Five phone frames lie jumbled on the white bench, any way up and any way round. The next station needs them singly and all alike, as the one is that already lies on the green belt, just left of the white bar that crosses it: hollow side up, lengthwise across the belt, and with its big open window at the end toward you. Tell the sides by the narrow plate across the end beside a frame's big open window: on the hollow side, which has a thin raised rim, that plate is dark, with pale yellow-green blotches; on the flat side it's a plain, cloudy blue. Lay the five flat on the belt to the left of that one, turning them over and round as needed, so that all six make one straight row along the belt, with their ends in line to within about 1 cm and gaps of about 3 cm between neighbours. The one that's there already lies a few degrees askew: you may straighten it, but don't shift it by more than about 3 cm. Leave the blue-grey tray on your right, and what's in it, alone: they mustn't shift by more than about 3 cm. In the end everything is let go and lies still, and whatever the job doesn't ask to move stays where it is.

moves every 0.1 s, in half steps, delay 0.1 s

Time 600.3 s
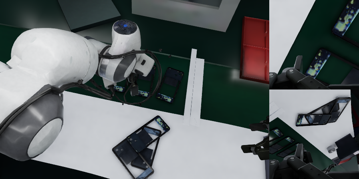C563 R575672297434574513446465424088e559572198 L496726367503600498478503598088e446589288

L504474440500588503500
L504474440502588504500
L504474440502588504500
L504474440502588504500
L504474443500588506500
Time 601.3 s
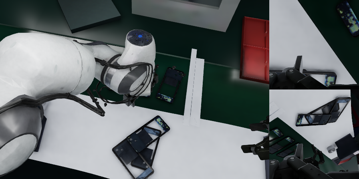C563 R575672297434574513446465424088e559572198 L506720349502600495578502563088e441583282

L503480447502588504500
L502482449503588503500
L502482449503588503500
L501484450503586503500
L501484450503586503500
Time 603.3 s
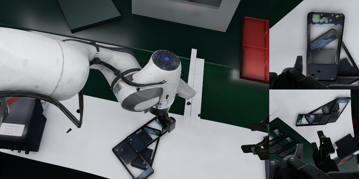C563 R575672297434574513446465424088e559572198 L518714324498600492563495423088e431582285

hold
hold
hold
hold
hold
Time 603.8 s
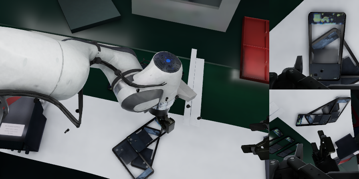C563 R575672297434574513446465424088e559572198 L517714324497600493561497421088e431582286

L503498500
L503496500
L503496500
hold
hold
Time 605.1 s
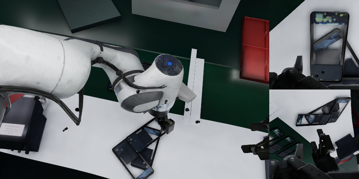C563 R575672297434574513446465424088e559572198 L517717325495600495562499421088e430584289

L506576490494502492500
L505572491495502493500
L504560495e494544553
L505550497e495538546
L510540495
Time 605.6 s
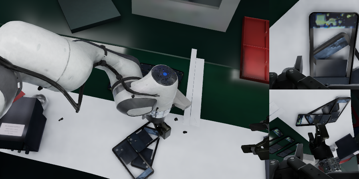C563 R575672297434574513446465424088e559572198 L516729324496600494561497420088e429591300

L510532495
L507524498
L504520501e493520520
L504514501e494514516
L503512500
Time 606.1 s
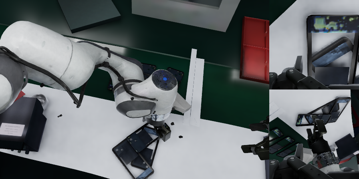C563 R575672297434574513446465424088e559572198 L517734323496600494561497421088e429596305

L504506495
L504504495
L502502494
L502502494
L502504494
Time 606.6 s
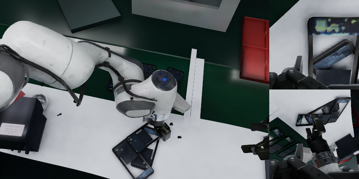C563 R575672297434574513446465424088e559572198 L517735324497600494561497421088e428597306

L501506496
L500510494e488514516
L497514495e487516518
L497514495
L495512493
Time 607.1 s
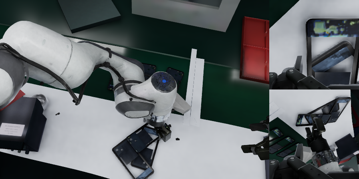C563 R575672297434574513446465424088e559572198 L518736324498600494560497420088e428598307

L495508496
L497502497
hold
hold
hold
L497500500502500501460
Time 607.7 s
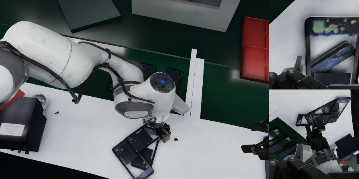C563 R575672297434574513446465424088e559572198 L517738323498600493561496421088e427600309

L497500500502500501460
L497500500500500500460
L497500500500500500460
L497500500500500500460
L497500500500500500460
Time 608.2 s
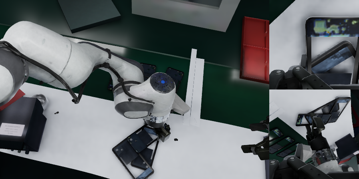C563 R575672297434574513446465424088e559572198 L517737323498600493561496421077e427600309

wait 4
L498496499
L498490499
L497472500500498500490
L496456502502496501490
L488442511500480503490
L476436519500466506490e475458465
L464444532502446507490e480454459
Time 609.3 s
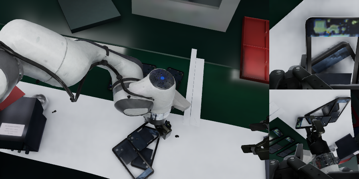C563 R575672297434574513446465424088e559572198 L518733325500600494564495424077e425598308

L456456541501430508490
L451468545501420508490
L451476547501416508490
R486508498498500496500 L451480547501414508490
R473516498497500492500 L452482549502412507490
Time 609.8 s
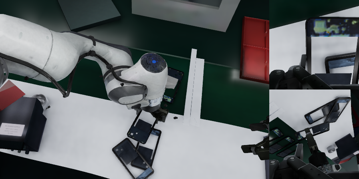C563 R575672297434574513446465424088e559572198 L511727334499600494592499460077e421594304

R434538493493502481500 L457480553503412505490
R403560490489506470500 L458480554505410504490
R366578484487510460500 L460480555505410504490
R345584474488512453500 L460480555503412503490
R342584469492514448500 L460482555503412503490
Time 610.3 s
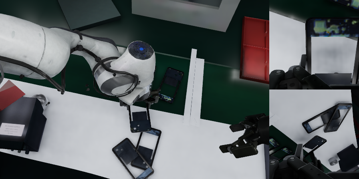C563 R560681298443582506443465425088e556573196 L502726345498600495599503516077e421590300

R349584464493516447500 L463482555503412503490
R360586466496518446500 L464482556503410503490
R367586470496518446500 L467482556504412501490
R372588476496516449500 L470484556504412501490e525484477
R370590482495516451500 L468484555504412501490
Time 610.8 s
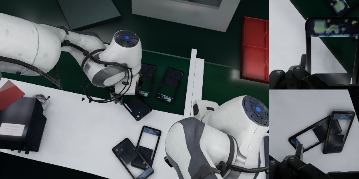C563 R528696293473596501430481431088e548576190 L492725355498600496574504567077e420588298

R373588491494514455500 L467484553504412501490
R377584499493512459500 L467484553504412501490
R403566511492510472500e483480644 L467484553503410500490
R429550518493510483500e498482636 L466486555503410500490
R463530521494508495500 L464488554503412500490
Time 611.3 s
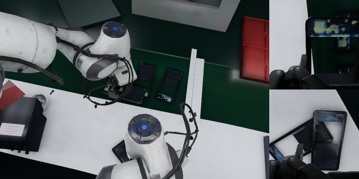C563 R504710288503600500424502435088e541575200 L483725364498600497526503597077e422587296

R486518519496508499500 L465490552503412500490
R501510514 L467492551504412498490
R508506512 L467494551504412498490
R509506508505502494500 L465494549503412497490
R510504506505502494500 L464496551503412497490
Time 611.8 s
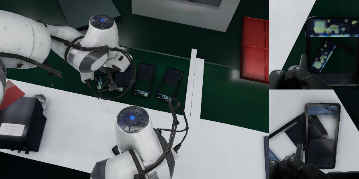C563 R500713289502600496422499437088e543573212 L473726373498600498469501595077e422588297

R510504506504502495500 L464498551503412497490
R510502506 L463502552503410497490
R509502505 L464504551503412497490
R506502502 L464508551501412496490
R503502500 L470516550502418494490
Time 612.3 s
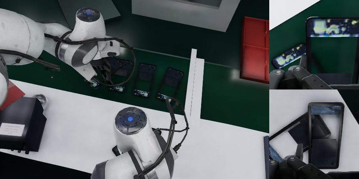C563 R500713290504600497422501438088e542573212 L462726381498600499422499563077e422589298

R503502497 L474524549502422494490
R503500497 L484540539501440496490
R504500498 L495550533501456496490
L507552525501474496490
L514548520501484496490
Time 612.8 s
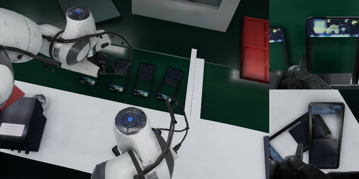C563 R500713290504600497422502438088e542573212 L455731386498600500404498527077e422591301

L516534519501492496490
L516522519500494497490
L513508519
L511502520
L511500518
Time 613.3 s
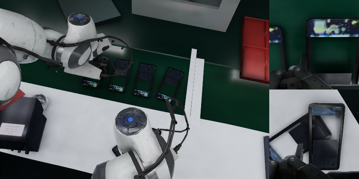C563 R501714290504600497422502438088e542573212 L455737386499600499403499523077e422595305

L511500515
L509502514
L509502511
L506504508
L503504503
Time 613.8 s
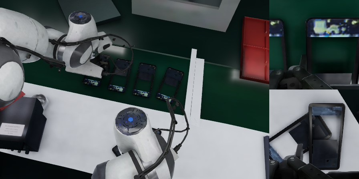C563 R501713290504600497422502438088e542573212 L457737388500600500402500522077e423595305

L499506502
L497508500
L498512499
L498514499
L498514499
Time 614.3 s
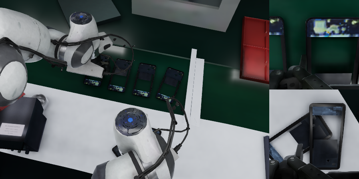C563 R501713290505600498422502438088e542573212 L457738388500600499402500521077e424596306

L500514500
L500510503
L500506503
hold
hold
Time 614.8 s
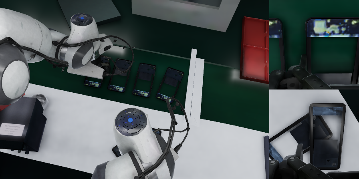C563 R501713290505600498422502438088e542573212 L457740388500600499402500521077e424598307

hold
hold
hold
hold
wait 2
L498502496
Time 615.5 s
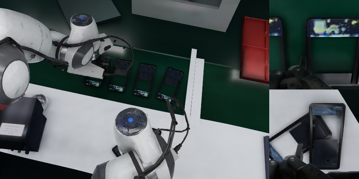C563 R501713290504600498422502438088e542573212 L457740389500600499402500521077e424598307

L498502496
R496510505 L498502496500502500514
R492520509 L498502496500502500512
R487544518 L498494496500500500512
R480544520497502503500 L497494497500500500507
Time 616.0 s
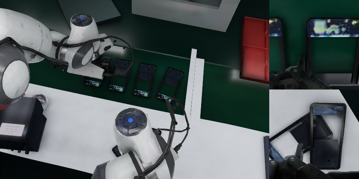C563 R502714291506600499422504437088e543573214 L457741388500600500402500522085e424598307

R461548517495504512500 L497486497
R449546516491504519500 L496484499
R435560523490506523500 L500462497500500497500
R427576526487506524500e598560710 L501440496500502494500
R432584518486506519500 L509402487497506485500
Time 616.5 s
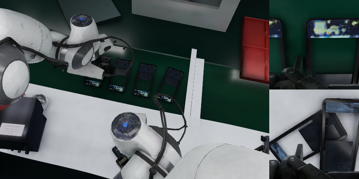C563 R503722296509600503423509437088e553574234 L457740389500600500403500523088e424597306

R441584510487504515500 L516372472493508475500
R452566506491504511500 L522346453490512462500
R462548507496502507500 L521332442488516455500
R468530507499502507500 L519328432491520450500
R471518506500502506500 L519330426492522448500
